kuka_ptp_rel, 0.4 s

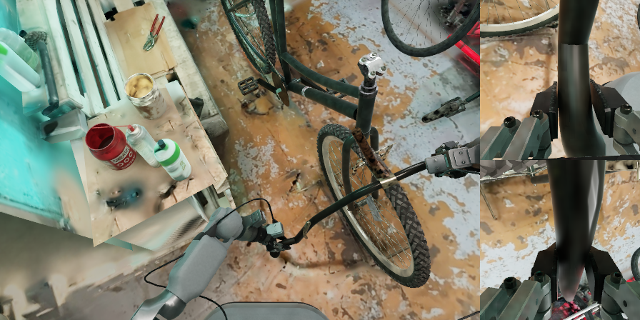R joints -24 15 -2 93 -15 2 -80, 492 -476 124, 31 -2 -95, 92 24 30, 23. L joints 56 -76 4 -82 17 31 63, 301 -82 -189, -11 -65 -75, -93 -19 30, 27. Camera 147 -9 997, 38 8 -92, 3 -100 -8

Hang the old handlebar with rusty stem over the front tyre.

R: PTP_REL {A1 9.23, A2 8.50, A3 -7.26, A4 -24.28, A5 -2.15, A6 13.47, A7 0.40}
R: GRIP(0.0)
L: PTP_REL {A1 -10.65, A2 -7.54, A3 5.70, A4 14.45, A5 0.16, A6 2.88, A7 1.16}
L: GRIP(0.0)
